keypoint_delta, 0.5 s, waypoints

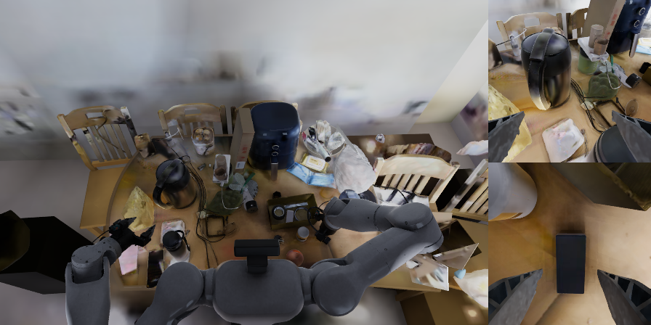R 328 1260 442, -1 100 0, 68 0 73, 51. L -388 994 395, 31 57 76, 93 -3 -36, 83. Camera 1300, -2 83 55, 100 2 0

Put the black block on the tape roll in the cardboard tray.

R500524500498500497504500504
